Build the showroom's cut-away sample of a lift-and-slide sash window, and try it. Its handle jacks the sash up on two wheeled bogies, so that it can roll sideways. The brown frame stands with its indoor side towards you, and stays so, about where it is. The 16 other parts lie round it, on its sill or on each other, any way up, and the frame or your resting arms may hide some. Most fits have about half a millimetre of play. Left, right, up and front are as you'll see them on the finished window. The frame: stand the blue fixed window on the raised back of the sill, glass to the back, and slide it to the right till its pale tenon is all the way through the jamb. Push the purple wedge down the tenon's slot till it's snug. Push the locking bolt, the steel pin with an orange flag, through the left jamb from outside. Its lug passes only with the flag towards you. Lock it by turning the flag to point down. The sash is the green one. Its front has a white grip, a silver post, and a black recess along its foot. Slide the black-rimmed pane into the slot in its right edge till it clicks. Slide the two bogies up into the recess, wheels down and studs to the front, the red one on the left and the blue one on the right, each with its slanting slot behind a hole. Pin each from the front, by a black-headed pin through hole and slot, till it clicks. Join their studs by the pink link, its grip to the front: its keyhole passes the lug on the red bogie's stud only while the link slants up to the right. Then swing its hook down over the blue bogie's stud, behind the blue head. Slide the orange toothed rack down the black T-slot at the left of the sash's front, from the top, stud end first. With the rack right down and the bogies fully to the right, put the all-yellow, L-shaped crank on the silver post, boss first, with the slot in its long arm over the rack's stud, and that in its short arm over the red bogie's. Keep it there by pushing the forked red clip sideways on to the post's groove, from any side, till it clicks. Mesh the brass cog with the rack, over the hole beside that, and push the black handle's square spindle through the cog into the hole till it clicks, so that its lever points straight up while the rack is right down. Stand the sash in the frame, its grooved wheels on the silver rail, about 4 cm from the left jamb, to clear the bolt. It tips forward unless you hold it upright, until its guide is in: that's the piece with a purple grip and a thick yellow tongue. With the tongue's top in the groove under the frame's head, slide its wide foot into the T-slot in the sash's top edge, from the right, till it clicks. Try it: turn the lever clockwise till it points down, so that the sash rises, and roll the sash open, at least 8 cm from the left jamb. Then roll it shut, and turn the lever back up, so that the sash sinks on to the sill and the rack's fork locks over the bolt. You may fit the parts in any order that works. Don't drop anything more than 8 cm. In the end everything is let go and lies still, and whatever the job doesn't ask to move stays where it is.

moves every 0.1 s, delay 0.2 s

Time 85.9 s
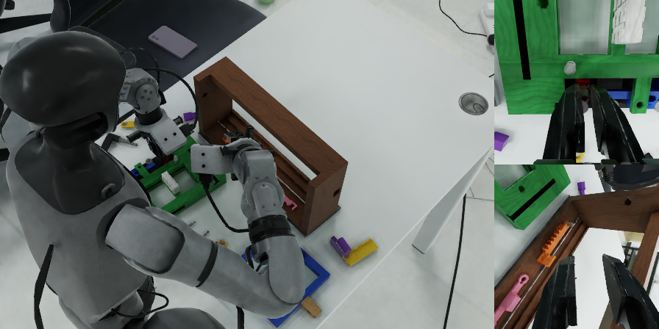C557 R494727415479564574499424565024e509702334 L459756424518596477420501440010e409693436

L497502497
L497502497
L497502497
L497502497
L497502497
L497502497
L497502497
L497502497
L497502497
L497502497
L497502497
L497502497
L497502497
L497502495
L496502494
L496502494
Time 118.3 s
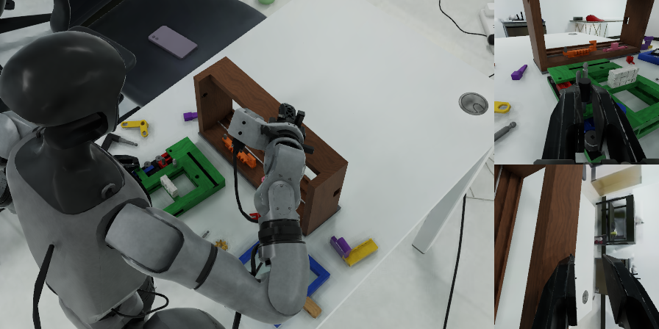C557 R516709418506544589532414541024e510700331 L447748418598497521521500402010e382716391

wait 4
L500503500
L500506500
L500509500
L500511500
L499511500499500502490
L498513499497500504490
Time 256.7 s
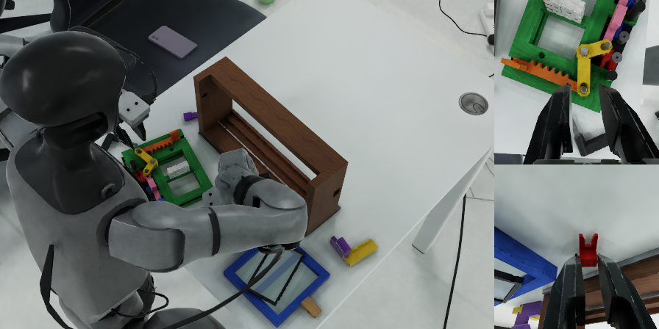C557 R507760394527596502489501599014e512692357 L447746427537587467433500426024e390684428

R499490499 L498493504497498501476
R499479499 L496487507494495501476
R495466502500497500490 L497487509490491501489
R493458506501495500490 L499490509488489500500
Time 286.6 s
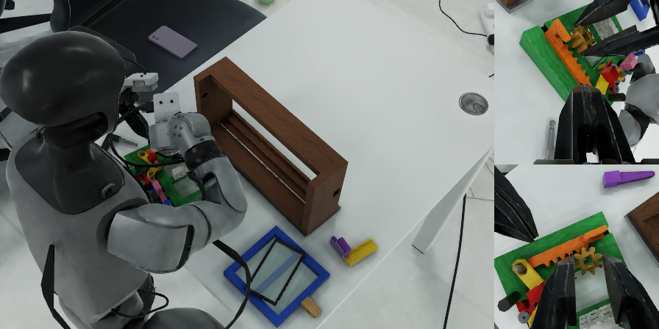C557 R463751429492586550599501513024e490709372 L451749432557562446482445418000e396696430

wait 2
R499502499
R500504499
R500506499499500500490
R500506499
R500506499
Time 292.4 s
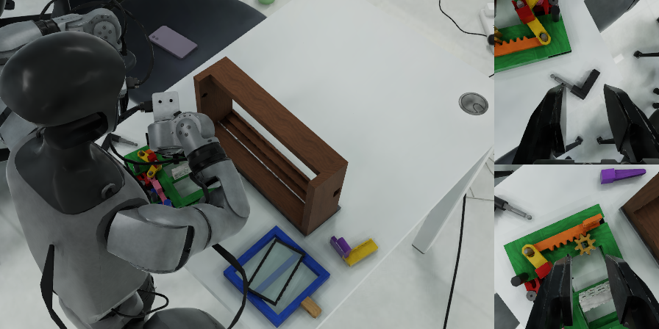C557 R464746425492587550599501513029e491710371 L433739437497588453403486479033e398686433

L490510496508520500500
L492510497509521498500
L492512498509521498500
L492513498509521499500
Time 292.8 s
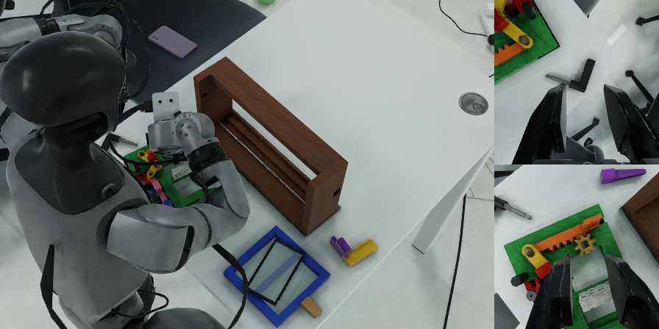C557 R464746425492587550599501513029e491710371 L431741437489593465401489502033e397684433

L494514498507515499500
L495513498504510499500
L496511499503506500500
L497509499502505500500
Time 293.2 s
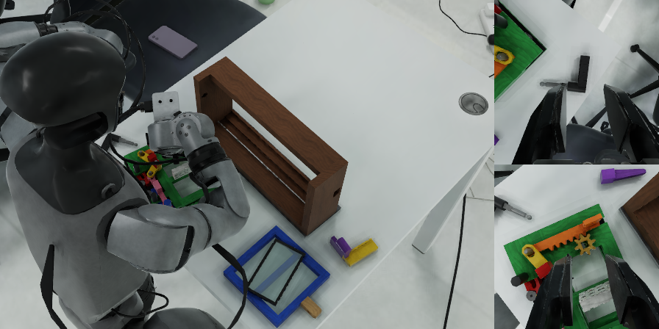C557 R464746425492587550599501513029e491710371 L429745436485596476403490522033e396684433

L498509498501504500500
L498509498501504500500
L497510498501504500500
L497507498501503500500
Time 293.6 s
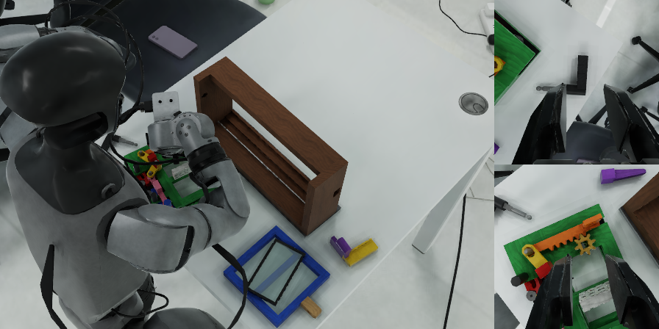C557 R464746425492587550599501513029e491710371 L428748436485597480404490528033e396685432

L498504498
L499502498
L499502499
L498502499
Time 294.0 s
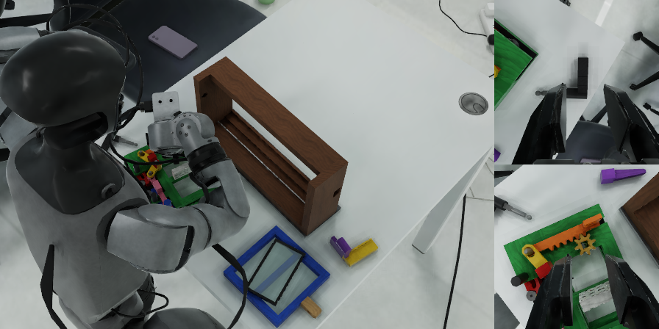C557 R464746425492587550599501513029e491710371 L428750436485597482405491531033e396685432

L498501499
hold
hold
hold
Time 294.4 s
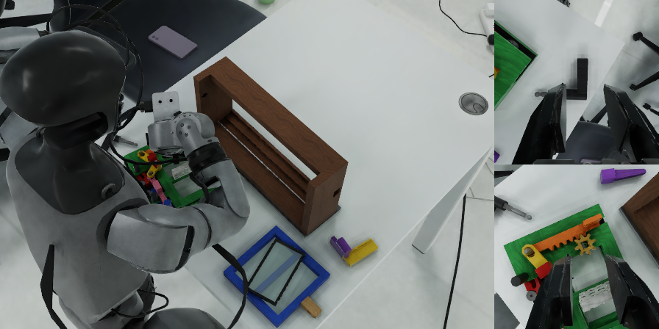C557 R464746425492587550599501513029e491710371 L428751436484597482405491531033e396686432

hold
L499508498
L498515497
L498517497
L499515499
L499512499
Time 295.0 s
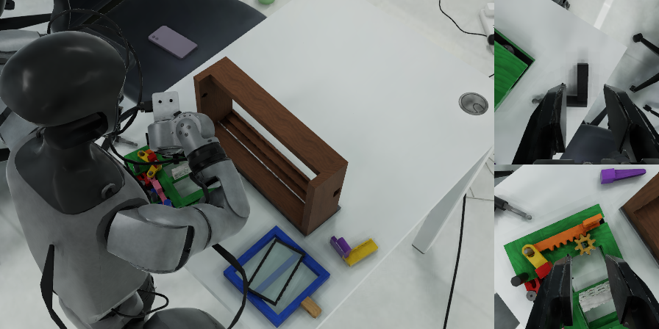C557 R464746425492587550599501513029e491710371 L427754435484597481405490531033e396687432

L499510499
L499508499
L499508499
L499509499
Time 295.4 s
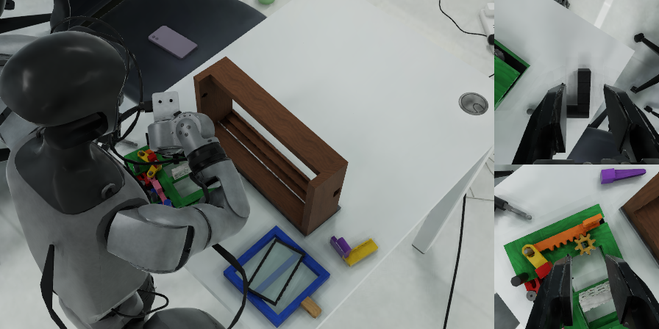C557 R464746425492587550599501513029e491710371 L426758434484597481405490531033e397689432

L499507499
L499505500
L499504500
L500503500
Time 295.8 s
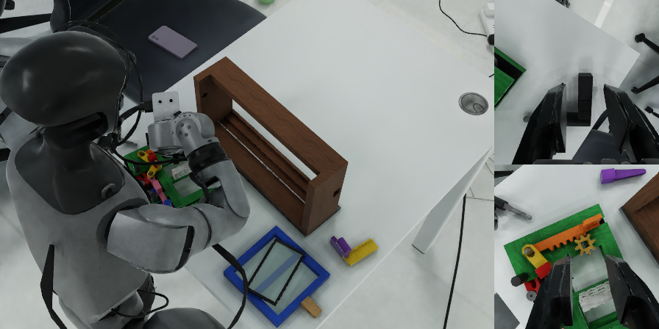C557 R464746425492587550599501513029e491710371 L426760434484597482405490531033e397690432

L500502499
L500501499500500500466
L500501499500500500466
L500500499500501500481
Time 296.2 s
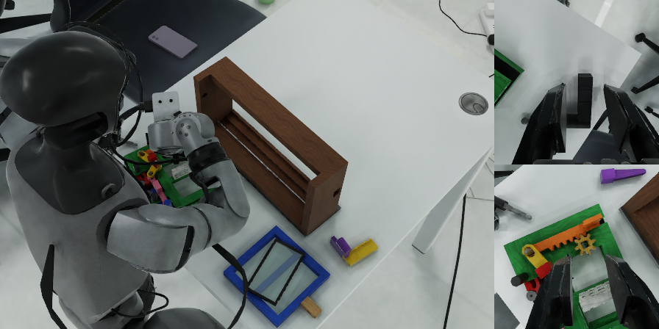C557 R464746425492587550599501513029e491710371 L426761434484597482405490531026e397690432

L500500500500501500489
L500500500499500500489
L500500500499500500489
hold
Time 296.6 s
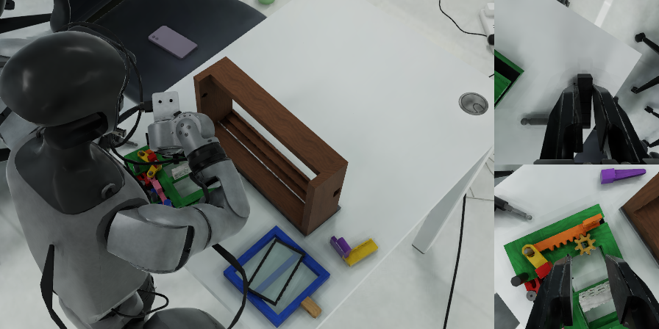C557 R464746425492587550599501513029e491710371 L426761434484597482405490531012e397690432

hold
hold
hold
R509483500504501499500 L500489500
R519467499509501498500 L500478500
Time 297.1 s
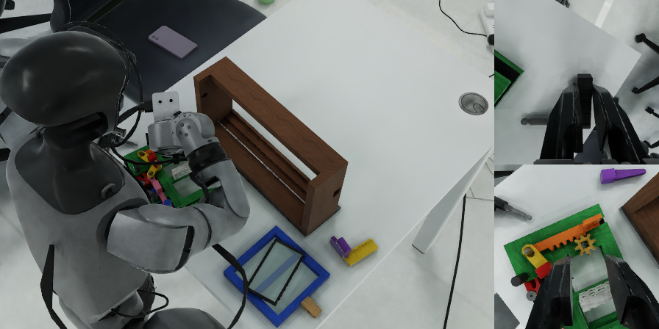C557 R464746425492587550599501513029e491709371 L426761434484597481405491531012e397690432

R523459499512500499500 L505474497498498500490
R524460501514500499500 L510478495495496499490
R522465502513500498500 L511482494494494499490
R523466502513500498500 L511484495493492500490
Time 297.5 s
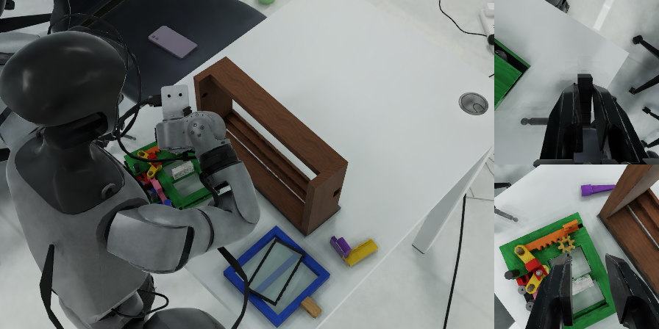C557 R471737425496582557599498511029e496708368 L427755433484597479405491530012e396687432

R526467502513501498500 L512485495492491500490
R526467502513501498500 L512487495492491500490
R526468503513501498500 L514486493490489500490
R529468503513501497500e519486484 L517484491488488500490
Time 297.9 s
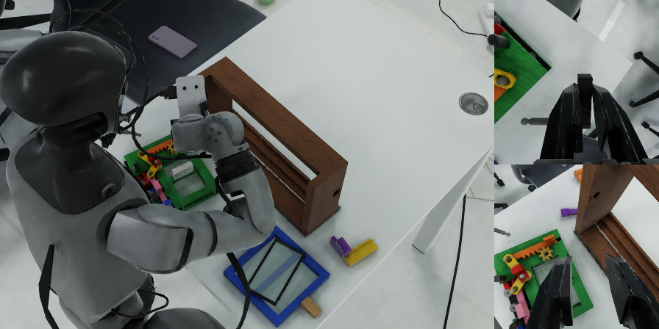C557 R478727425498574568599494509029e501706364 L430750431485595471403492523012e397687433

R525475503511502497500e517486486 L515487492490490499490
R525473504512502497500 L516486491489489500490
R525470505513501498500 L519484490488487500490
R523476504510502498500 L516487493491489500490
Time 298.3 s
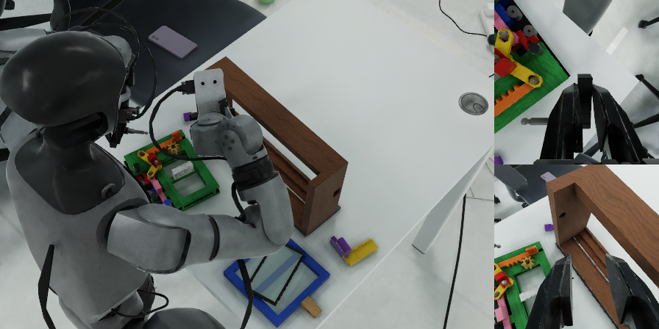C557 R488717424500563577599490508029e507702358 L435746428489589456401493510012e399688434

R525477503510503498500 L514488493491490500490e506494503
R529475503512503498500 L516487493490490500490e507494504
R532474503512504497500 L515488492490490500490
R532472505514503496500 L514490490489489501490
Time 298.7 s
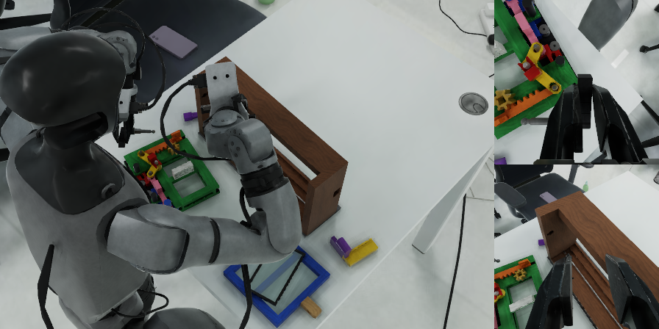C557 R494709425501554584599488507029e510700354 L440741425495584445400493498012e401688434

R534470505515503496500 L517488491489489500490
R536471505516503496500 L518487491490489499490
R537474507518503496500 L521485490489487500490
R541478509519504496500 L524482489487486499490
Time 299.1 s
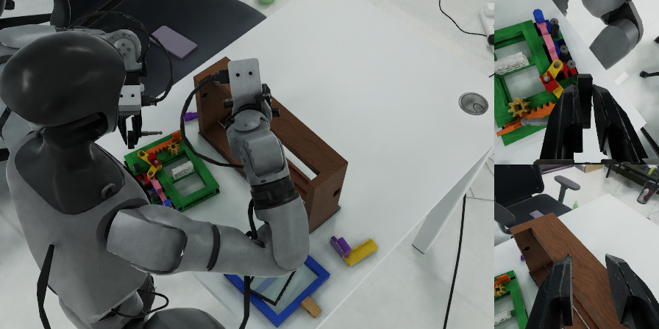C557 R504701426504541591599484503029e511699347 L445738421501576435402490486012e403687435

R526475496516501493537 L527481488486485499490
R508471481512497490537 L526481488486485499490
R498475480508496491523 L519486492490489499490
R491483477510494490505 L520486491490489499490
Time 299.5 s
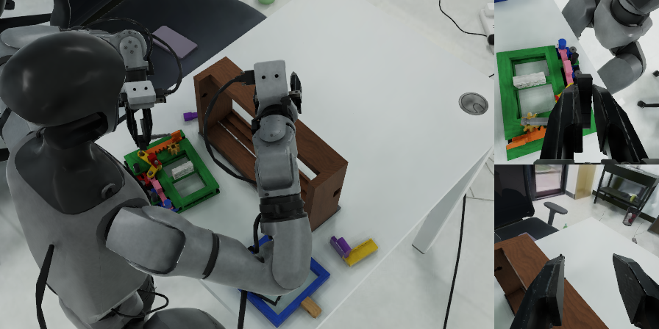C557 R514696426507524597598480498052e511700340 L452734416512565425406484471012e404688436

R487494471511491489500 L524484489488487498490e505496502
R485499466513490485500 L527482487486485499490e505497502
R482497467515489484500 L526483487485485499490
R487494479511492487500 L517489491489490500490
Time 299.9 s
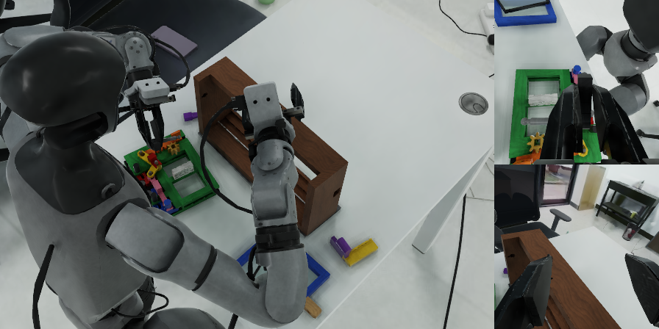C557 R510695416500516599596471505065e508700328 L459729412524554419411479460012e405688436

R487497480511492486500 L517487491490490499490
R485505476510491486500 L521485490489488499490
R489508479508493489500 L517487491491491498490
R487509480509492488500e478511486 L518487491490490498490
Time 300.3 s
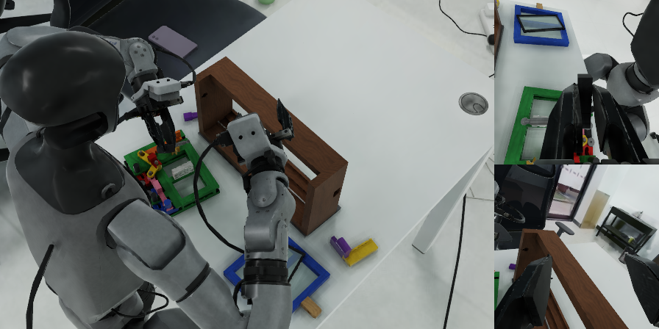C557 R504696407491504600590458510065e501703317 L465726408535543417419471450012e406688436

R485514477510491487500 L521487490489488498490
R488515480507493489500 L518487491490491498490
R486517480507492488500 L518487492490491498490
R483522478508491488500 L520487491489489499490
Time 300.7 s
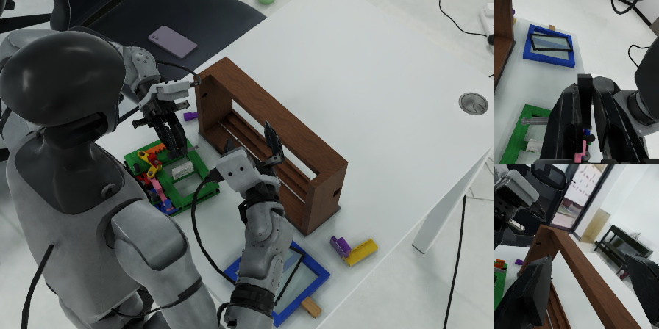C557 R500701400482495598584447512065e492708311 L471723404546533418426463444012e407689436

R484522480506493491500 L517488492491490499490
R482525481505491490500 L516489492490490498490
R482527482505491491500 L516489492490490498490
R483529483505491492500 L517489492490490498490
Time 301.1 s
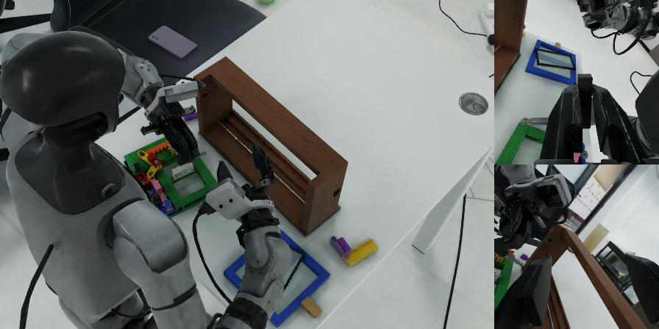C557 R495706394474489596575435513065e486711310 L477721401556524421434455440012e407691436

R485526488504493493500 L515490493493492497490
R488523493502495495500 L512493494495494497490
R490520495501496497500 L510494495496496497490
R491517496500496498500 L508494497497497497490
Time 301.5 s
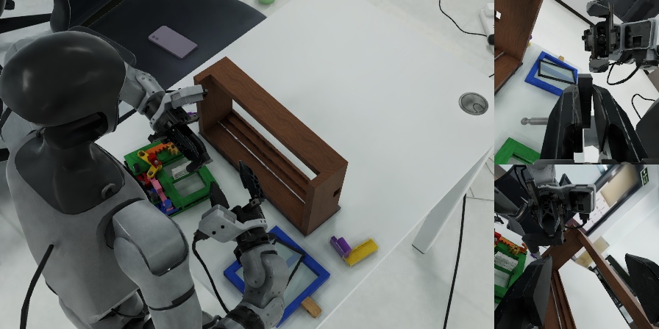C557 R491715390466486593567427514065e483715313 L481720398565516426442447438012e408694436

R492514496500497498500 L507494497497497497490
R493512497500497499500 L506495498498498498490
R494510497 L505494497498498498490
R495509497 L504494497
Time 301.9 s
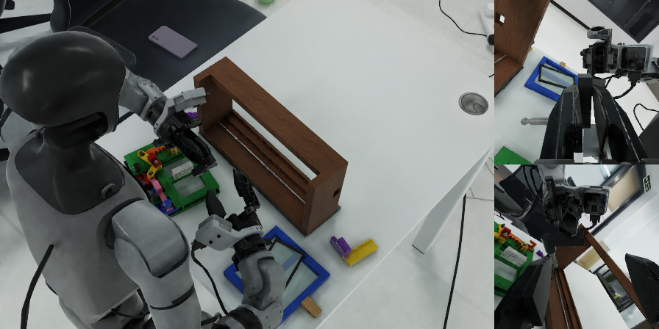C557 R489719389463485592565425514065e482717315 L483721397568514428444445437012e408696435

R495508497499498499500 L504494497499499497490
R495507498 L504494497499499497490
R496507498 L504495498499499497490
R497506498 L503495498
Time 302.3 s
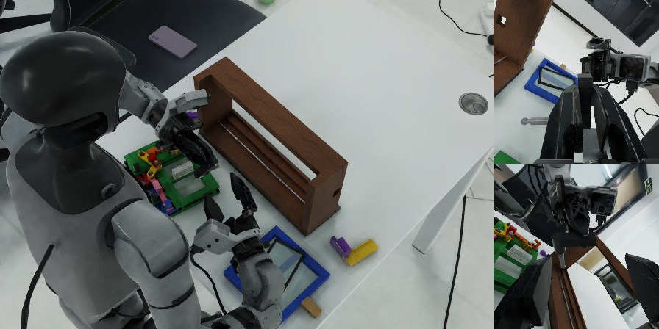C557 R488722389461485591563424515065e482719317 L485721397570512429446444437012e409697435

R498504498 L503494498
R498502498 L502495499
R498501498 L502495499
R498501498 L501494499
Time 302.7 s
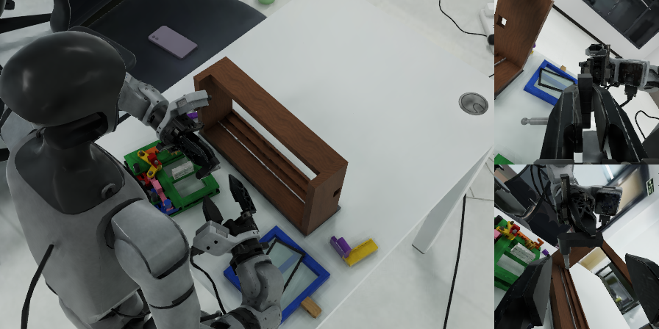C557 R487723389460486591563424515065e482719318 L485721396570511430446444437012e409697435

R498501498 L501495499
R498501499 L501495500
L501496501
L501497500
hold
